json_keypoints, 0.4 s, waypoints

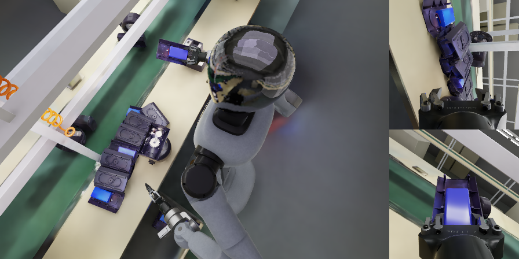R 404 -387 1001, 94 1 -33, 19 -84 51, 54. L 214 313 881, 88 -29 -38, 36 -14 92, 70. Camera -23 288 1911, 16 -32 -93, -89 -45 0
{"right": {"points": [290.9, -389.1, 1040.5, 397.3, -356.3, 982.1, 411.4, -418.5, 1020.3]}, "left": {"points": [108.9, 347.8, 927.2, 230.2, 306.4, 922.9, 197.9, 319.0, 839.5]}}

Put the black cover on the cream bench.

{"right": {"points": [262.0, -530.0, 1039.1, 366.3, -512.1, 975.0, 369.0, -570.0, 991.5]}, "left": {"points": [45.1, 385.6, 828.9, 165.4, 360.8, 792.1, 111.8, 373.0, 720.1]}}
